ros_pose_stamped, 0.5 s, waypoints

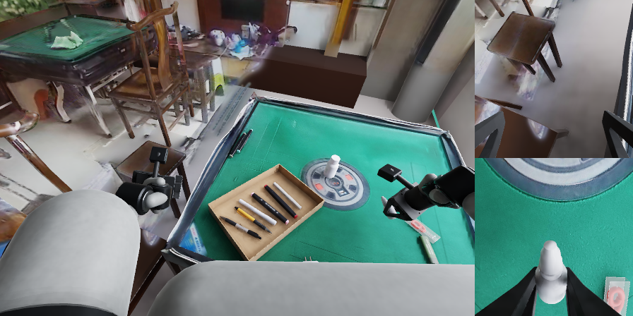R 433 -371 79, 24 16 -96, 55 -83 0, 24. L 517 312 102, 74 14 -66, 1 -98 -20, 89. Base. Camera 59 57 677, 70 2 -72, 2 -100 -1
right_pose: {position: {x: 0.4326, y: -0.3713, z: 0.0794}, orientation: {x: -0.947, y: -0.284, z: -0.140, w: 0.043}}
right_gripper: {position: 0.0240}
left_pose: {position: {x: 0.5170, y: 0.3120, z: 0.1016}, orientation: {x: -0.910, y: 0.035, z: -0.402, w: 0.095}}
left_gripper: {position: 0.0893}
base: {forward: 0.0000, left: 0.0000, turn_left: 0.000}

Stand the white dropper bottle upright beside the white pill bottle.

right_pose: {position: {x: 0.5069, y: -0.3259, z: 0.0726}, orientation: {x: -0.881, y: -0.234, z: -0.399, w: 0.105}}
right_gripper: {position: 0.0000}
left_pose: {position: {x: 0.5168, y: 0.3121, z: 0.1015}, orientation: {x: -0.910, y: 0.034, z: -0.402, w: 0.095}}
